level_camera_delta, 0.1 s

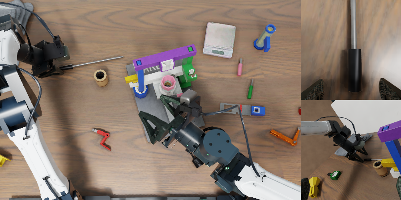R 9 689 220, -76 2 65, 56 53 64, 91. L -309 897 433, 46 88 13, 23 2 -97, 56. Camera 925, 0 95 33, 100 0 0

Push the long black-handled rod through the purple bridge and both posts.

R500500500500500500501 L510508501498500499501
